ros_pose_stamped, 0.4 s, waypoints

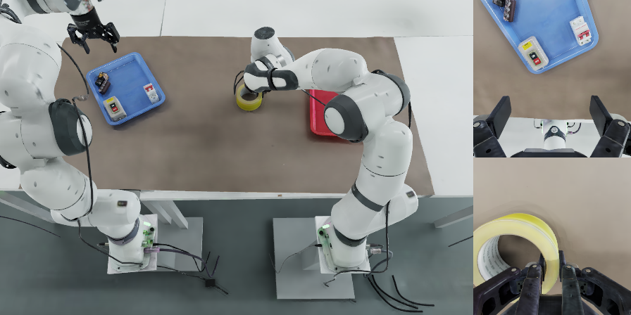R 557 -100 40, 0 0 -100, 3 -100 0, 19. L 524 456 331, -11 0 -99, 6 -100 0, 89. Camera -248 -22 1151, 41 2 -91, 1 -100 -1
right_pose: {position: {x: 0.5570, y: -0.1004, z: 0.0400}, orientation: {x: 1.000, y: 0.013, z: 0.002, w: 0.000}}
right_gripper: {position: 0.0190}
left_pose: {position: {x: 0.5236, y: 0.4559, z: 0.3313}, orientation: {x: 0.998, y: 0.028, z: -0.056, w: 0.001}}
left_gripper: {position: 0.0888}

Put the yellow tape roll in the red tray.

right_pose: {position: {x: 0.5600, y: -0.1104, z: 0.0827}, orientation: {x: 1.000, y: 0.014, z: 0.000, w: -0.001}}
right_gripper: {position: 0.0000}
left_pose: {position: {x: 0.5238, y: 0.4559, z: 0.3313}, orientation: {x: 0.998, y: 0.029, z: -0.056, w: 0.000}}
